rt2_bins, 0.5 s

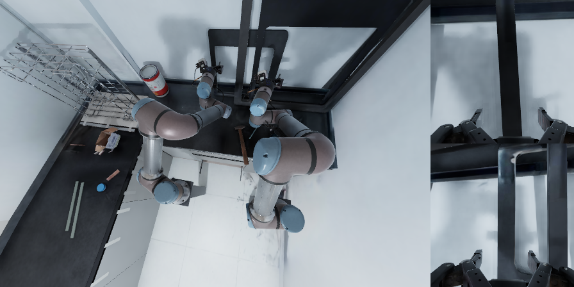R 763 -168 297, 95 -25 -21, 24 97 -6, 76. L 863 212 265, 97 2 -23, -1 100 1, 87. Camera 81 -5 954, 30 14 -94, 18 -98 -9

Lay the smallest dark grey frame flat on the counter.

0 128 128 128 128 128 128 34 127 129 128 128 128 129 1
